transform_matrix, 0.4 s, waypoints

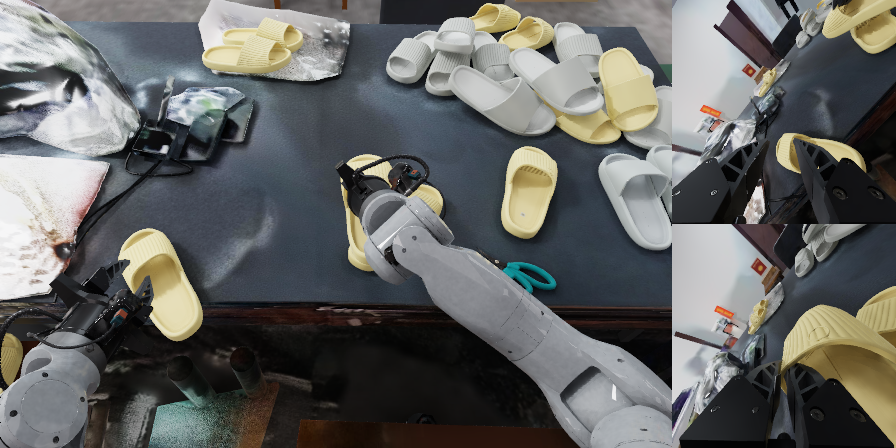R 616 -171 168, 89 -1 -46, -39 -53 -75, 5. L 513 199 191, 86 -31 -41, -52 -50 -69, 30. Camera 107 11 771, 57 -17 -81, -29 -96 0
right matrix: 0.239 -0.391 0.889 0.616 -0.847 -0.532 -0.006 -0.171 0.475 -0.751 -0.458 0.168; gripper: 0.005
left matrix: -0.011 -0.518 0.855 0.513 -0.807 -0.500 -0.313 0.199 0.590 -0.694 -0.413 0.191; gripper: 0.030

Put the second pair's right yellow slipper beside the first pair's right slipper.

right matrix: 0.074 -0.407 0.910 0.650 -0.908 -0.406 -0.107 -0.332 0.413 -0.818 -0.399 0.173; gripper: 0.000
left matrix: -0.011 -0.518 0.855 0.513 -0.807 -0.500 -0.314 0.199 0.590 -0.694 -0.413 0.191
